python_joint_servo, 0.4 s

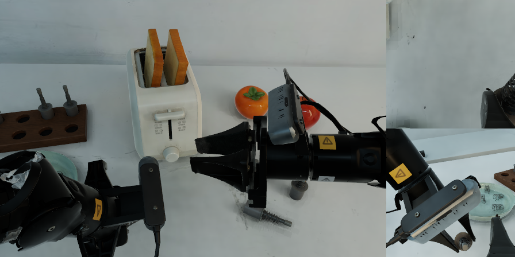R joints 18 98 -50 -75 -63 45, 301 6 200, 18 97 -18, 98 -19 -6, 29. L joints -36 83 -43 19 28 29, 277 126 79, 44 -14 -89, -90 -16 -41, 25. Camera 19 29 507, 73 -2 -68, -1 -100 2
right.servo_j([0.321, 1.707, -0.869, -1.307, -1.097, 0.793])
right.gripper.move(0.029)
left.servo_j([-0.636, 1.447, -0.754, 0.325, 0.494, 0.508])
left.gripper.move(0.025)

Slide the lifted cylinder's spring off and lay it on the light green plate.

right.servo_j([0.375, 1.796, -0.962, -1.333, -1.127, 0.786])
right.gripper.move(0.030)
left.servo_j([-0.565, 1.351, -0.626, 0.197, 0.220, 0.360])
left.gripper.move(0.000)
